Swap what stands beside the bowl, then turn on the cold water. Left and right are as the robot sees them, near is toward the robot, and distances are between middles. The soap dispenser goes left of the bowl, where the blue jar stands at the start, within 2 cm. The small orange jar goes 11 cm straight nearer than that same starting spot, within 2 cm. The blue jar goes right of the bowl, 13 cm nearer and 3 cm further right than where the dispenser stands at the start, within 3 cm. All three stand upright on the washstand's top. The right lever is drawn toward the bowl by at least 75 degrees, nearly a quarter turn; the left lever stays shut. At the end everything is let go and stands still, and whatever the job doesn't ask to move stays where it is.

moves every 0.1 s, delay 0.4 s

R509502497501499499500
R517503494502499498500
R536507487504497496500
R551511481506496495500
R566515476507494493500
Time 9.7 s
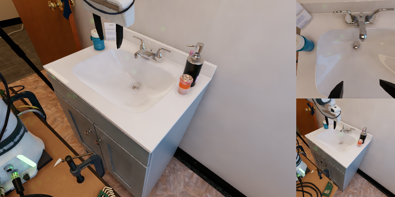C545 R471573390499600507582505443080e408460303

R573517473508494492500
R577518472508493492500
R577518473508493492500
R576518475509494492500
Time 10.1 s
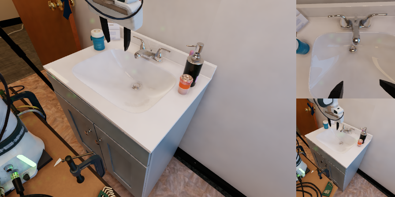C545 R483575386502599514583506445080e411460304

R577516478510494493500
R578515480510494493500
R579515480509494493500
R574514483508495493500
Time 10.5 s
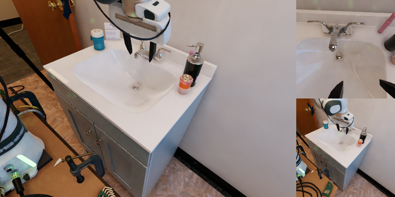C545 R505580376510597523587503451080e419461307

R569514486508496494500
R558511490506496495500
R550509492505497495500
R533505497504498497500
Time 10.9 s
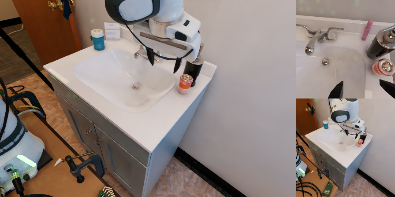C545 R524583368513594532590502456080e428462311

R519502501503499499500
R509499504
R504497505
R503496505
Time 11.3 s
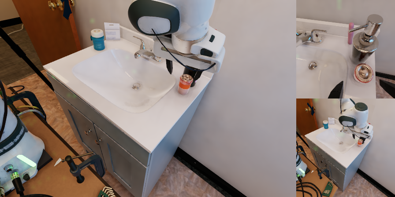C545 R540587364517591538591500459080e438465317

R503497504
R503497504
R502499502
hold
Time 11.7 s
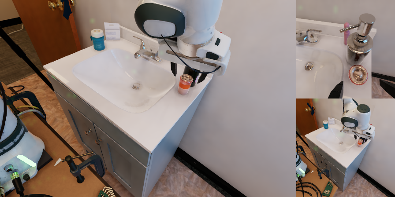C545 R543588363518591539591500459080e441466319

hold
hold
hold
hold
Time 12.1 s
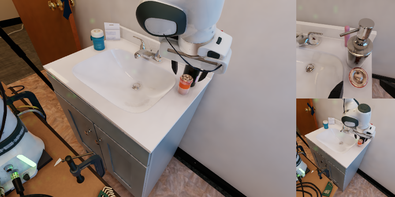C545 R543587365517590540591501460080e441466319

hold
hold
hold
R501509504
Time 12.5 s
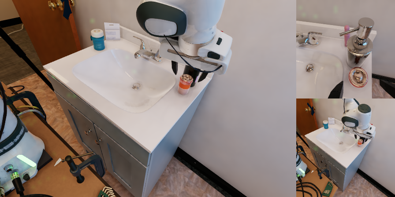C545 R543587364517590540591501460080e441467319

R503519508
R505529512
R508535515
R510533513
R510529511
R509518506
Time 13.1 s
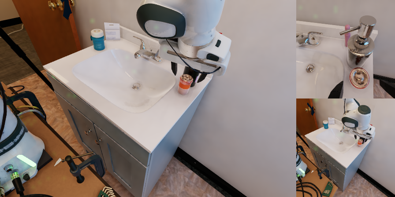C545 R543590366516590541592502460080e442467320

R507508502
R505500500
R504497499
R502496499
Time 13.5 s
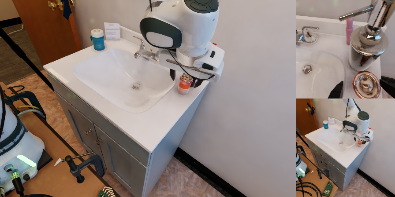C545 R544599370515590541592503460080e448471325

R500497499
R499498499
R498499499
R498499499
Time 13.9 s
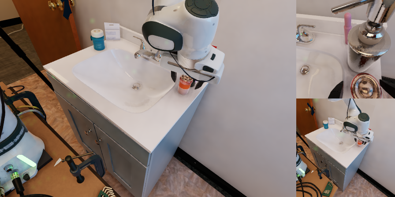C545 R546601370516590541592502460080e450473327

R497499499
R497499499
R497499499
R497499499
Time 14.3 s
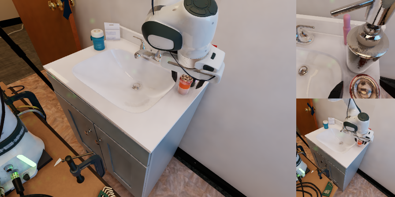C545 R546601370517590540591501460080e450473327

R497499499
R498499499
R498498499
R499498500
R499497500
R499498500500499500460
R499498500500499500460
R499499500500499500460
R499500500500500500460
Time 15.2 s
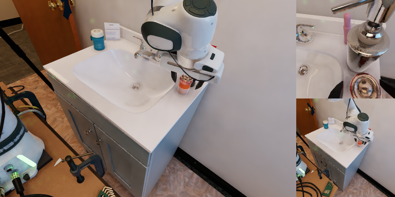C545 R546601370517590540591501459080e450473327

R500500500500500500460
R500499500500500500460
R498493498
R495486497
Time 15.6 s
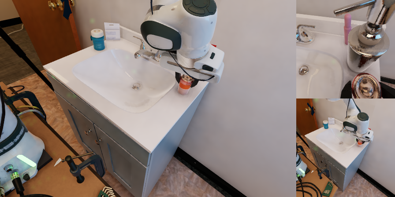C545 R546600370517590540592500460047e450472326

R491475494
R487466491
R485464489
R483466489
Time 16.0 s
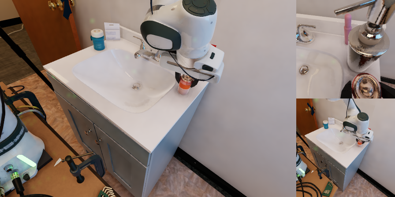C545 R545600370517590540592500460047e449472326

R486476492
R490487495
R494495498
R498500500
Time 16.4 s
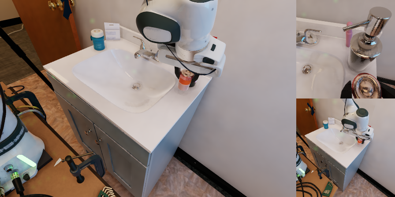C545 R543592368519589541592499461047e444469322

hold
hold
hold
R502499501
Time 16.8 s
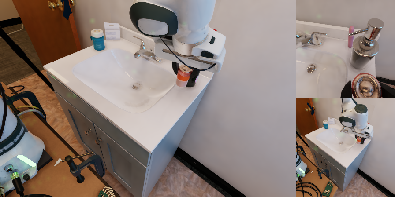C545 R540588366519589542592499461047e439466318

R503499501
R503499501
R503499501
R503500501
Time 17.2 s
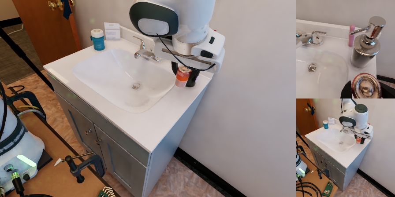C545 R540588366517590540592500460047e439466318

R502500501
hold
hold
R501502500
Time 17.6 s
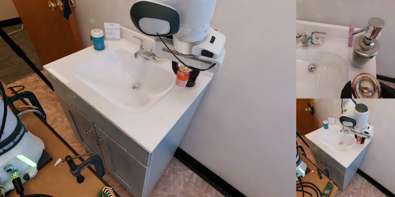C545 R540587366517590540592500460047e439466318

R501502500
R492502504
R484501509
R465500518500499500490
R448499525500498500490
R431495531500497498490
R421491533500497498490
R415488533500497497490
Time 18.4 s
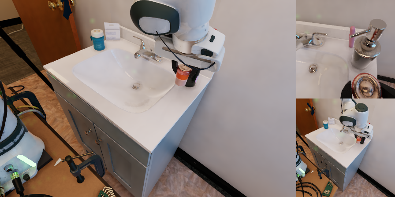C545 R539588368517590540592501460047e438466318

R414488531500498497490
R415489529501498497490
R417490527501498497490
R420492526501498497490
